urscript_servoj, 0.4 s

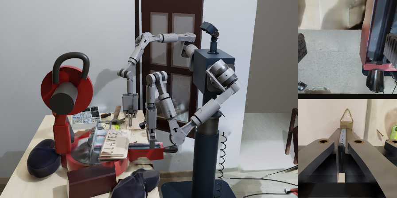R joints 10 97 131 49 -34 50 -44, 447 -47 34, 1 -7 -100, 100 2 1, 0. L joints 39 80 -92 -112 -54 151 -55, 371 431 137, -1 0 -100, 0 -100 0, 81. Camera 520 1711 838, -10 -93 -34, -99 11 0
servoj([0.1680, 1.6902, 2.2803, 0.8613, -0.6009, 0.8737, -0.7694]) # right
rq_move(255) # right
servoj([0.6860, 1.4031, -1.6139, -1.9482, -0.9416, 2.6311, -0.9596]) # left
rq_move(0) # left

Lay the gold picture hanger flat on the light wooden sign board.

servoj([0.1695, 1.6780, 2.2870, 0.8841, -0.6224, 0.8720, -0.7047]) # right
